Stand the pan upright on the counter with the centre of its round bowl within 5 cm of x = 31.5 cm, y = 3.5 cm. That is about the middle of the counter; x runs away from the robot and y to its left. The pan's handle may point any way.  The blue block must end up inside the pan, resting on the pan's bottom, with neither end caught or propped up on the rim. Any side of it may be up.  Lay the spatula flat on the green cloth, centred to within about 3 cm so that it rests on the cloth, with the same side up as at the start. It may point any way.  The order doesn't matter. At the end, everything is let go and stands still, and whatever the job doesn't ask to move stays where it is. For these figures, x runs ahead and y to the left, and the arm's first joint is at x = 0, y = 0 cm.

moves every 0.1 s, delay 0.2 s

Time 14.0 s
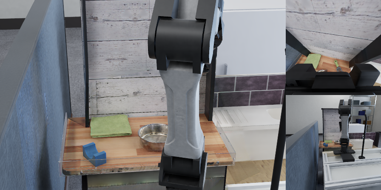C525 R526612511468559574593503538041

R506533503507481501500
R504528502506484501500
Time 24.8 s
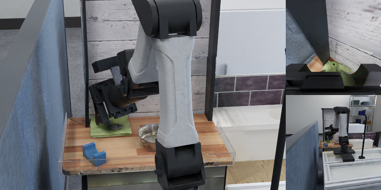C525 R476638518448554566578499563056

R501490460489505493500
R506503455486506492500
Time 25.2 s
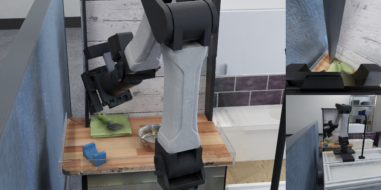C525 R473630509451558565579498562056

R511509446485508490500
R512509448485508490500
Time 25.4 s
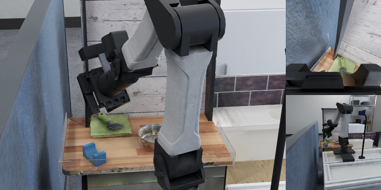C525 R472629502454563562579499561056

R513509452486508490500
R514509459487508491500
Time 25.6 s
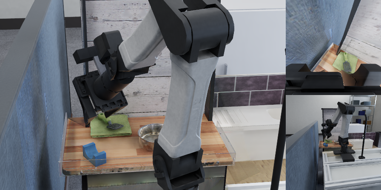C525 R471630495457568559580499559056

R513508464489508492500
R513506470491507493500
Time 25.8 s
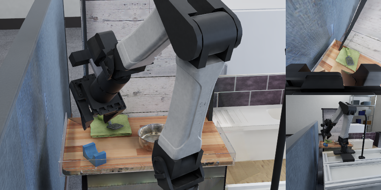C525 R471630489461573556582500558056

R511504479494506495500
R509502483495505496500
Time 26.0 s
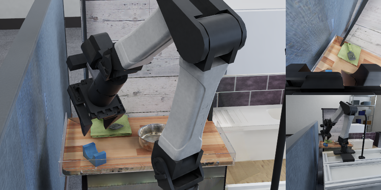C525 R472631485464577553583500556056

R508501485496504497500
R507500484496503497500
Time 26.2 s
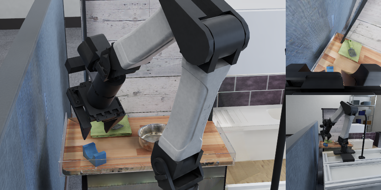C525 R473632482467579552584499554056

R506498485497503498500
R505498486497503498500
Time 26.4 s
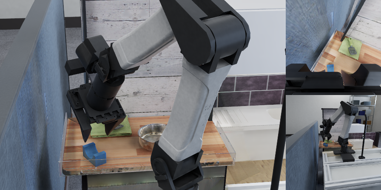C525 R473632480468580551585499553056

R505499487497503498500
R505499488497502498500
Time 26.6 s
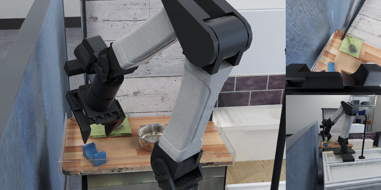C525 R473632479469581550585499553056

R505498491498502498500
R504497494
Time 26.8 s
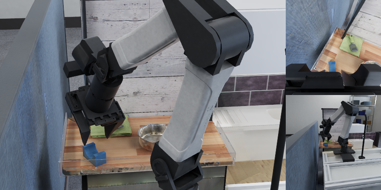C525 R473633477471582549585499552056

R504496497
R503495498
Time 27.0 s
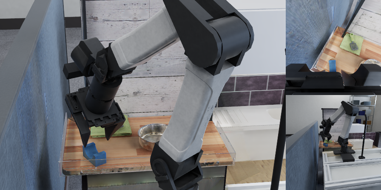C525 R473633476472583549586499552056

R502495498
R502495499
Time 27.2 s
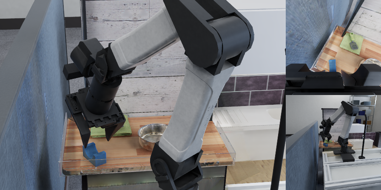C525 R473633476472583548586499552056

R501495499
R500496500
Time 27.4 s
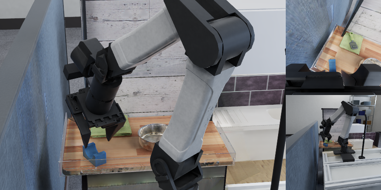C525 R474633476472583549586499551056

R500498500
R499498501
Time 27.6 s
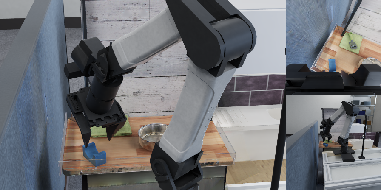C525 R474632476472583549586499551056

R498498501
R498497502
